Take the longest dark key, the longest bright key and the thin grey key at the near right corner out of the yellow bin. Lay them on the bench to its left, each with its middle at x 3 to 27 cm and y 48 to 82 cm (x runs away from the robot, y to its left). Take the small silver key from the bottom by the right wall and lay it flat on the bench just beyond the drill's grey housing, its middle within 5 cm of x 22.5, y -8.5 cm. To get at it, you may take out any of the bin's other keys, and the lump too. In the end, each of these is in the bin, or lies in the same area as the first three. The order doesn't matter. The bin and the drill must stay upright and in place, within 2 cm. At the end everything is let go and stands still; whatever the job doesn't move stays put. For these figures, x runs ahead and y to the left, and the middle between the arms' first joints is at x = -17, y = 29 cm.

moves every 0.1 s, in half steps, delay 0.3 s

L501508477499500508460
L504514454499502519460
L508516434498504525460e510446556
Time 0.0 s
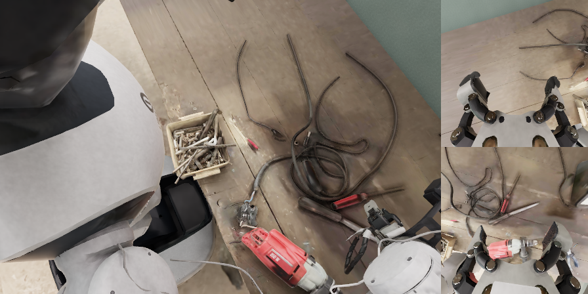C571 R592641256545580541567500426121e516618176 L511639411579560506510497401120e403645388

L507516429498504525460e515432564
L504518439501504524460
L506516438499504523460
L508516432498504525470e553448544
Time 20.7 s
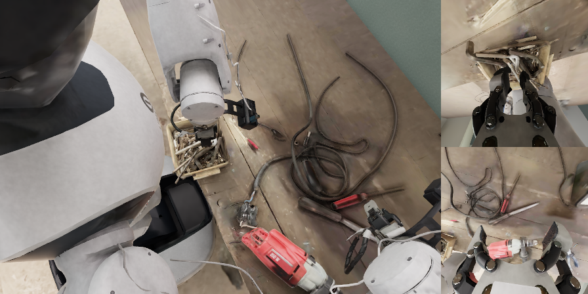C571 R592641256545580541567500426121e516618176 L493671312500600494510494401017e476552361

hold
hold
hold
hold
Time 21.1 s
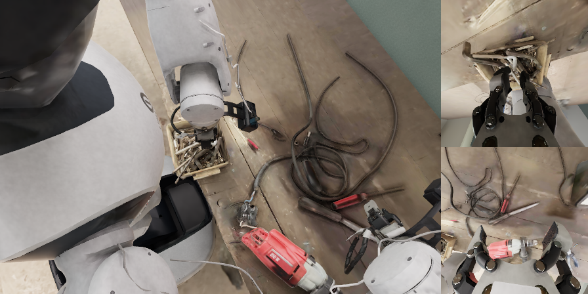C571 R592641256545580541567500426121e516618176 L493671313501600494509494401017e476551358

hold
L500504500
L502508501
L500512500
L501512498
L499512497
L498512499
L498512499e505502487
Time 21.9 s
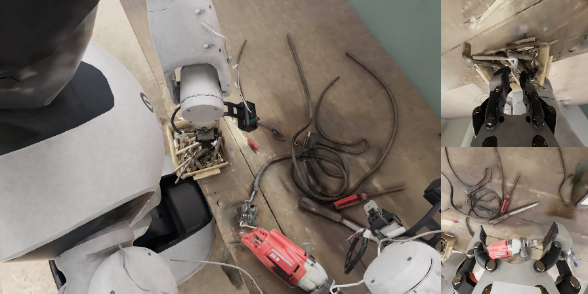C571 R592641256545580541567500426121e516618176 L494672313501600494509494401017e476552358

L500512500e505502487
L502510501
L500510500
L498512499
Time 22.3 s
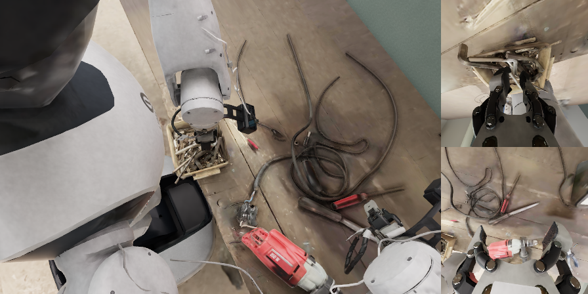C571 R592641256545580541567500426121e516618176 L493675313501600494509494401017e478553357

L498512499
L499510497
L501506498
hold
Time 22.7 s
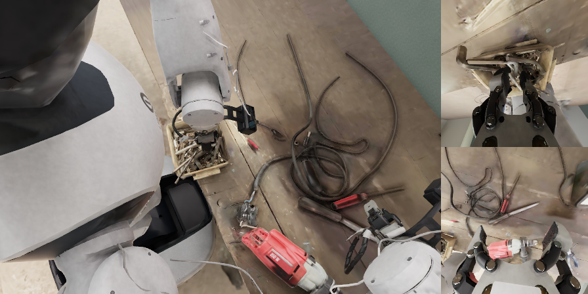C571 R592641256545580541567500426121e516618176 L494677313501600494509494401017e478554356

hold
hold
hold
L498502499500500500482
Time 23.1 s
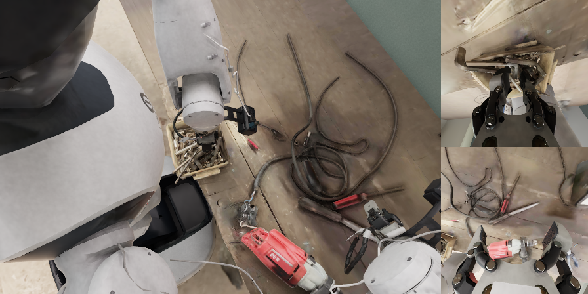C571 R592641256545580541567500426121e516618176 L494677313501600494509494401017e479555356

L498500499500500500482
L498500499500500500492
L497500501501500503492
L497500501502500501492
hold
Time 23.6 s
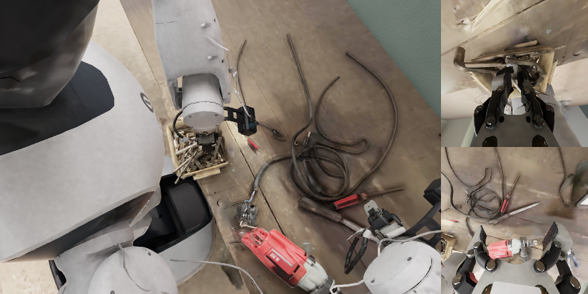C571 R592641256545580541567500426121e516618176 L494678313501600494509494401008e479555356

hold
hold
hold
hold
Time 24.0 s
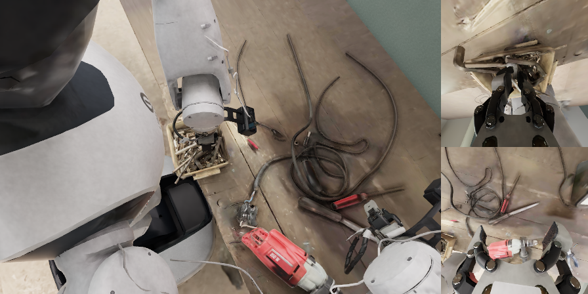C571 R592641256545580541567500426121e516618176 L494678313501600494509494401008e479554356

hold
L501472503
L501444507
L510450532494500498492
L513470557493502497492
L510482571494502498492
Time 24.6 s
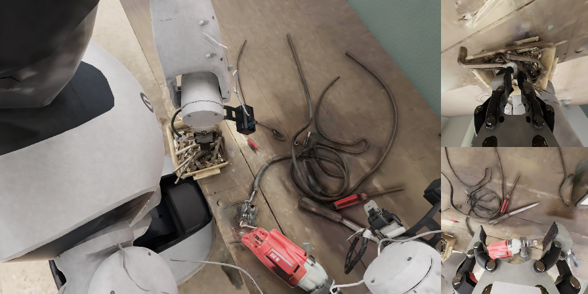C571 R592641256545580541567500426121e516618176 L493673313499600495509495401008e476552358

L510490571
L509496573496500498492e464502561
L508498575494502500492e465508565
L506500548494500500492
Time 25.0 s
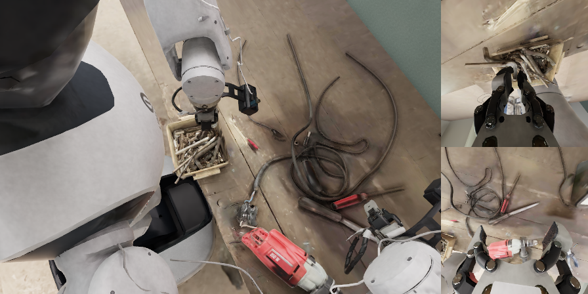C571 R592641256545580541567500426121e516618176 L494668326500600491506491401008e468547367

L507500551496498500492
L511500563494502500492
L511500578494500498492
L508498553
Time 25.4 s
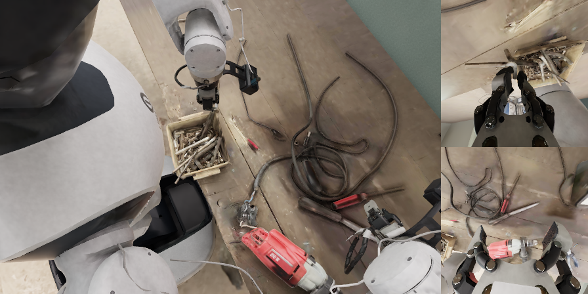C571 R592641256545580541567500426121e516618176 L495668337499599487504487401008e462547376

L508502553496500498492
L510506565494504498492e473516541
L511510578494500498492e468522545
L506508548
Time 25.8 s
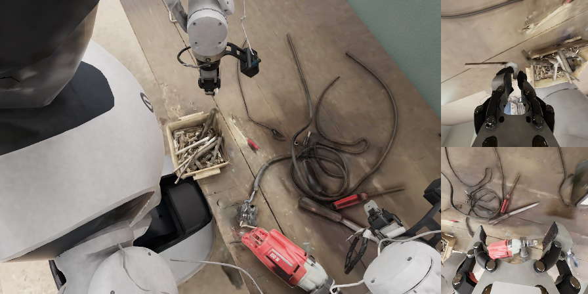C571 R592641256545580541567500426121e516618176 L496668349499599484502484401008e457548382

L505530535
L505548530498502499492
L502552531
L504540523
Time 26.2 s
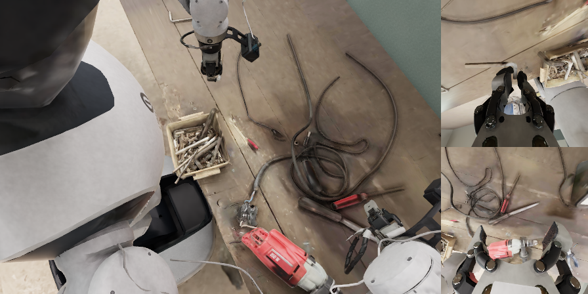C571 R592641256545580541567500426121e516618176 L497671360500598482501482402008e454551387

L504534512e508532518
L502530505e506530518
L503526499
L504522500
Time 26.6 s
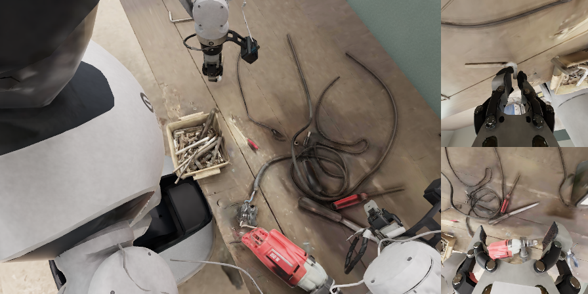C571 R592641256545580541567500426121e516618176 L498680365500598482501482402008e457557389

L504518502
L504514502
L504512500
L504512500
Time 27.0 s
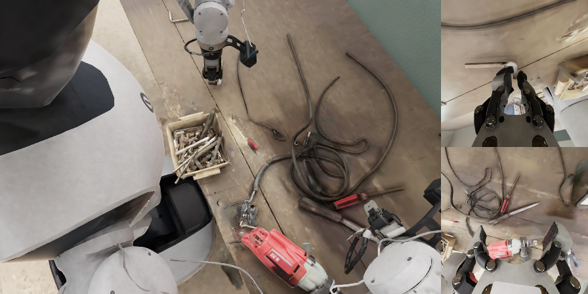C571 R592641256545580541567500426121e516618176 L497684365499598481501481402008e459561391

L504512502
L506510502
L504506502
L504502500
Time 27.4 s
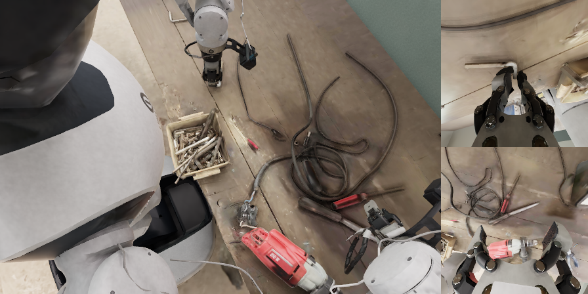C571 R592641256545580541567500426121e516618176 L497687365499598481501481402008e460562391

L504502500
L504502502
L504500502
L504500502
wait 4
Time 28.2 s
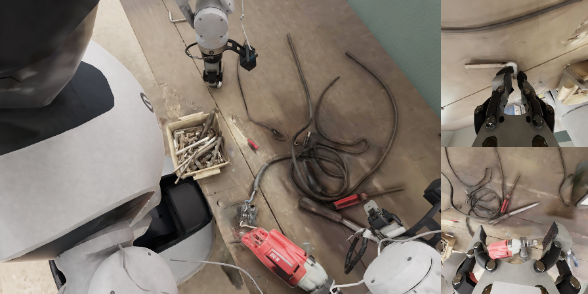C571 R592641256545580541567500426121e516618176 L498688365500598481501481402008e461563391

L500500500497500501514
L500500500497500501507
L500500500500500500505
hold
hold
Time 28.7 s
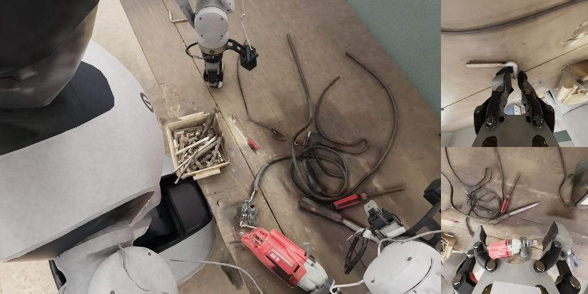C571 R592641256545580541567500426121e516618176 L498688365500598480501480402016e460563391

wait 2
L500470500
L500442500
L499414487499494502500
L495400474500488504500
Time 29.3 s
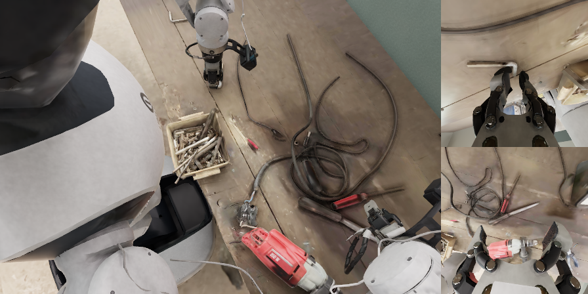C571 R592641256545580541567500426121e516618176 L498687365500598480501480402015e460562391

L494430452502482505500e470472499
L490466435503478510500e496498500
L482488432498480510500
L483494435500480511500
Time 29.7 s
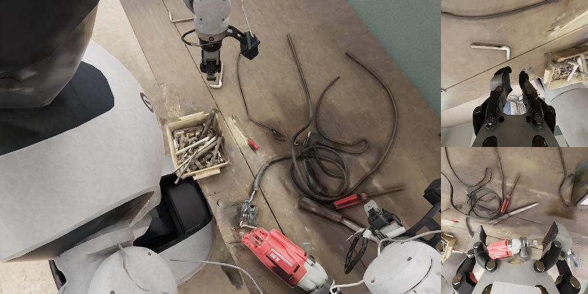C571 R592641256545580541567500426121e516618176 L497670360498598482510482402015e454554390

L481498431501476513500
L483500437500482511500
L482502439500482511500
L481502431502476512500
